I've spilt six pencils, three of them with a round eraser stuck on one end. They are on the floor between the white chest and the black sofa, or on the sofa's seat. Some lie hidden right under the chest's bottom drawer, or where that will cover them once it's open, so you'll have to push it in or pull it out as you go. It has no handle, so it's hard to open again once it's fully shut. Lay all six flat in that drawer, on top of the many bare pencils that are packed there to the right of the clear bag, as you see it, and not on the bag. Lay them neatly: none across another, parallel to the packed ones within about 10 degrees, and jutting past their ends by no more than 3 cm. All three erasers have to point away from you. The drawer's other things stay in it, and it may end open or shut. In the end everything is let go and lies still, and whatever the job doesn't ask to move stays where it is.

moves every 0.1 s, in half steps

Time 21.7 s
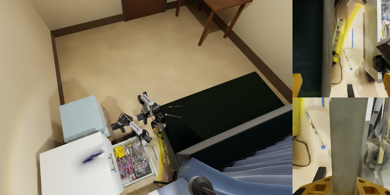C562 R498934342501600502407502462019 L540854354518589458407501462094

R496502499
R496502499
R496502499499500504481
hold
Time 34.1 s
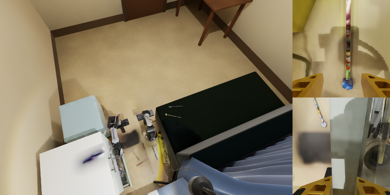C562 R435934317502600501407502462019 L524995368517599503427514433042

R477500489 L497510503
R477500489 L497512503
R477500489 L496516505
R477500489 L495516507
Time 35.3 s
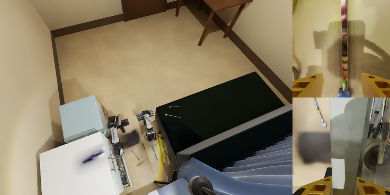C562 R435934317502600501407502462019 L522999368517599503427514433042

R477500489 L494514504
R477500489 L496510505
R477500489 L499512504
R477500489 L499514502
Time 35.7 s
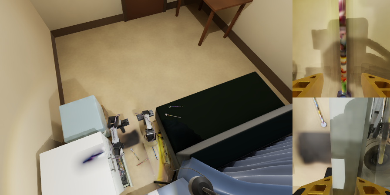C562 R435934317502600501407502462019 L522999369517599503427514434042

R477500489 L499516502
R477500489 L499510502
R477500489 L499510502
R477500489 L499512502
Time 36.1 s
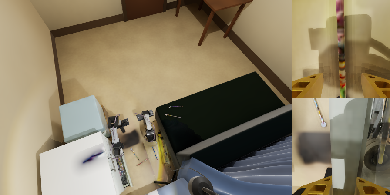C562 R435934317502600501407502462019 L522999369517599503427514434042

R477500489 L499516502
R477500489 L499510504
R477500489 L500500500
R477500489 L500500500500500500500
R477500489 L500498500
R477500489 L500496500
R477500489 L501494498
R477500489 L500494496
R477500489 L500492494
R477500489 L500492494
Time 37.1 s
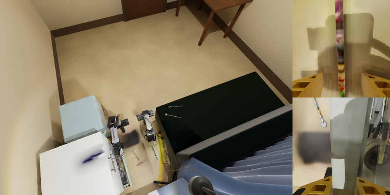C562 R435934317502600501407502462019 L522999369517599503427514434042

R477500489 L500494494498500499478
R477500489 L500496496498500499478
R477500489 L500496496498500499470
R477500489 L501496496500500500479
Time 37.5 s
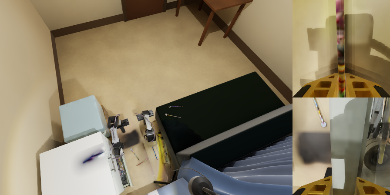C562 R435934317502600501407502462019 L522999368517599503427514434005

R477500489 L501496496500500500495
R477500489 L501496496
R477500489 L501496496
R477500489 L501496496
R477500489 L501496496
R477500489 L501496496
R477500489 L502496494
R477500489 L502496494
R477500489 L500496494
R477500489 L500496496
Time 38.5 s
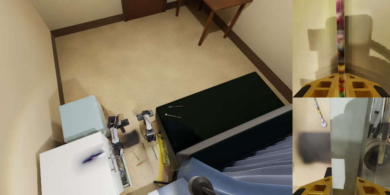C562 R435934317502600501407502462019 L522999367517599502427514433005

R477500489
R477500489
R477500489
R477500489
R477500489
R477500489 L499470497500498500496
R477500489 L497440492500496500496
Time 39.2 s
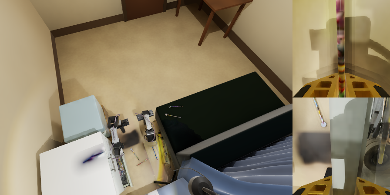C562 R435934317502600501407502462019 L522999368517599503427515433005

R477500489 L493408469499488497496
R477500489 L491392447496480494496
R477500489 L489386429492472493496
R477500489 L492388422491466490496
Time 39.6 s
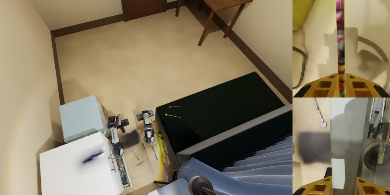C562 R435934317502600501407502462019 L520986362518598507432518429005

R477500489 L498390419493460491496
R477500489 L504394413491456490496
R477500489 L511392397485454488496
R477500489 L513388396485452488496
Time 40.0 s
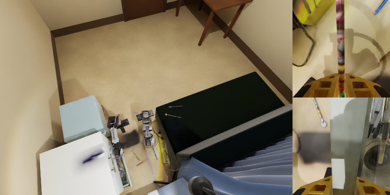C562 R435934317502600501407502462019 L519966352520597515448523418005

R477500489 L515386403487452489496
R477500489 L517386403485450488496
R477500489 L518384406485450488496
R477500489 L518380410485450488496
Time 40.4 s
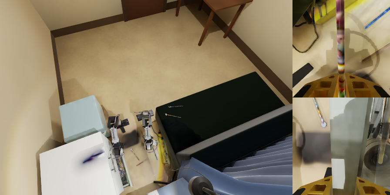C562 R435934317502600501407502462019 L521947341520596520470526408005

R477500489 L521376416483450489496
R477500489 L521374420481450488496
R477500489 L527372427481446488496
R477500489 L531370433481444488496
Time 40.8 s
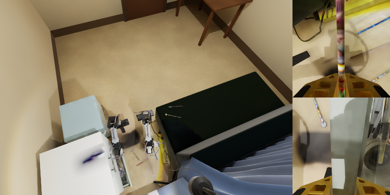C562 R435934317502600501408502462019 L522925332520595523493525403005

R477500489 L540374447479442487496
R477500489 L543382457479442487496
R477500489 L553394476480442490496
R477500489 L560402485478442489496
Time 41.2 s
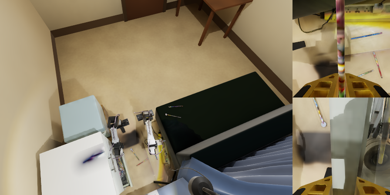C562 R435934317502600501408502462019 L529906328519596522521518404005

R477500489 L571416500480442492496
R477500489 L575422511480444492496
R477500489 L579436518479448494496
R477500489 L579446523480454496496
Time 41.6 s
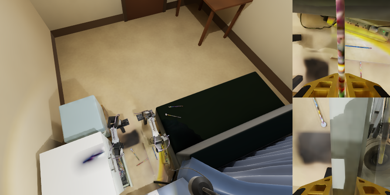C562 R435934317502600501408502462019 L541895331517596520548510413005

R477500489 L567458522484462498496
R477500489 L566470524485466500496
R477500489 L567478527484466502496
R477500489 L574480531484466502496
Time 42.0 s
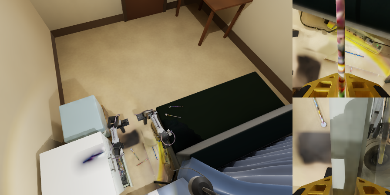C562 R435934317502600501408502462019 L552892338513597519564507423005

R477500489 L576486537484466502496
R477500489 L574492536484468502496
R477500489 L573496538484468502496
R477500489 L551498524487478501496
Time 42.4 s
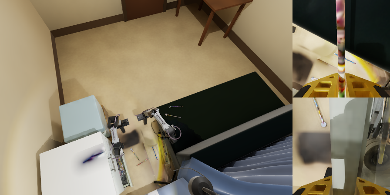C562 R435934317502600501408502462019 L564891346509598516577504436005

R477500489 L547510527488480504496
R477500489 L548520532488478504496
R477500489 L555526541489476506496
R477500489 L542522534491482505496
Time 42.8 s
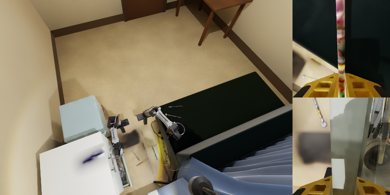C562 R435934317502600501408502462019 L572893351507599513583502445005

R477500489 L529528520492488503496
R477500489 L516536508494494504496
R477500489 L512536509494496504496
R477500489 L513530510495496502496
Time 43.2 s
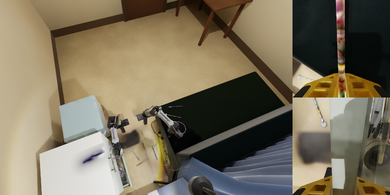C562 R435934317502600501408502462019 L575899354505599512587502450005

R477500489 L512524509495496502496
R477500489 L510516506
R477500489 L511514504
R477500489 L511514504495498502496
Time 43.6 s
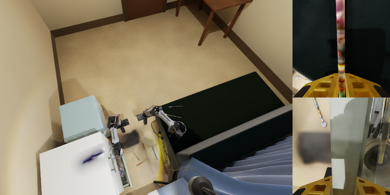C562 R435934317502600501408502462019 L576902356504599511588502452005

R477500489 L511514504
R477500489 L511516504
R477500489 L510512502
R477500489 L506510500
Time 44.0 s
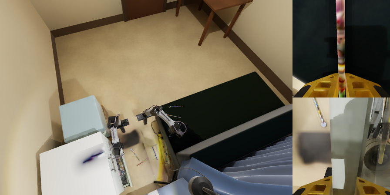C562 R435934317502600501408502462019 L577904356504599511588502453005

R477500489 L504506500
R477500489 L504506500
R477500489 L507506498
R477500489 L507504498
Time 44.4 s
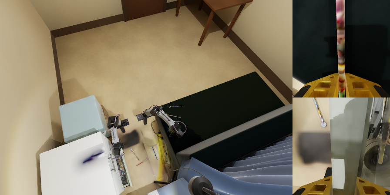C562 R435934317502600501408502462019 L577904356504599510588502453005

R477500489 L504504500
R477500489 L503504499
R477500489 L501504498
R477500489
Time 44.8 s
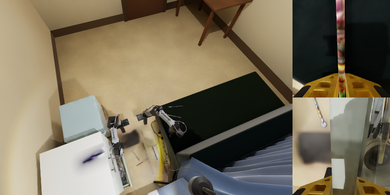C562 R435934317502600501408502462019 L578904356503600509588501452005

R477500489
R477500489
R477500489
R477500489
R477500489
R477500489
R477500489
R477500489
R477500489
R477500489
R477500489 L500502500500498500524
R477500489 L500502500500498500524
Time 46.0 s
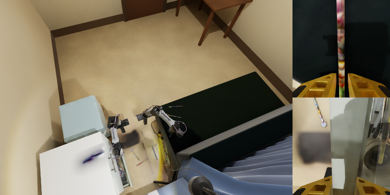C562 R435934317502600501408502462019 L578904356503600509588501452020

R477500489 L500502500500498500516
R477500489
R477500489
R477500489
R477500489 L500486500497498497500
R477500489 L502470501494498493500
R477500489 L500446500488498487500
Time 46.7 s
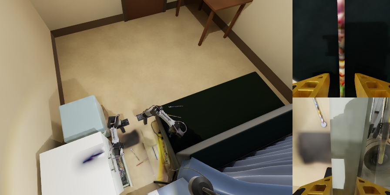C562 R435934317502600501408502462019 L578904356504600509588501452028

R477500489 L500422500484498481500
R477500489 L481406471488510487500
R477500489 L465402441495522496500
R477500489 L455430418499530502500
